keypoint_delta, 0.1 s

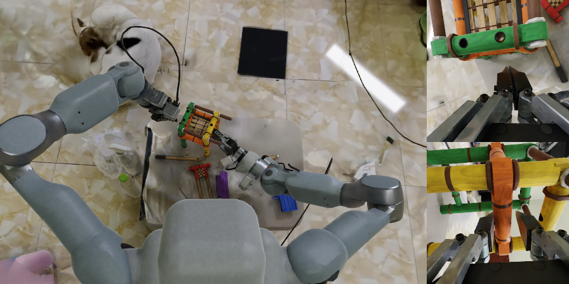R -9 1158 484, -76 -5 65, 5 -100 -2, 29. L -131 1128 509, 37 93 0, -45 18 -87, 2. Camera 1285, 0 94 35, 100 0 0

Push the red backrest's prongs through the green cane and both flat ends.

R524503479500505500500496500 L500500500502499504498501496
